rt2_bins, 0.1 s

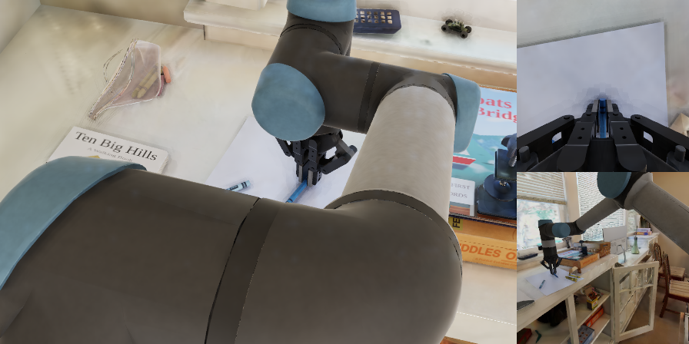R 795 109 25, 0 0 -100, -32 -95 0, 7. Camera 151 -2 750, 64 18 -74, 27 -96 0

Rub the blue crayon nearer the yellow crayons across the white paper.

0 128 125 128 128 128 128 255
